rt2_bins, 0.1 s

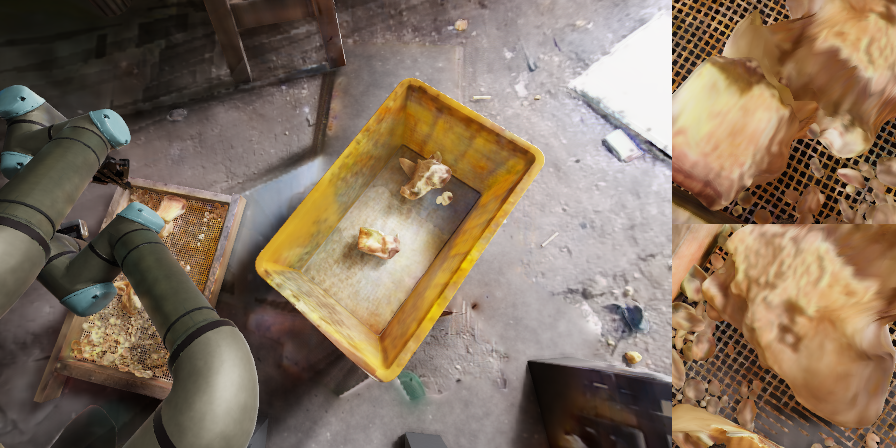R 424 607 158, 3 19 -98, 43 -89 -16, 60. L 651 634 169, -16 -3 -99, -35 94 3, 5. Camera 353 -44 967, 25 8 -96, 7 -100 -6

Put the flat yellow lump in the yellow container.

0 131 123 113 127 127 131 81 126 132 114 129 126 131 202
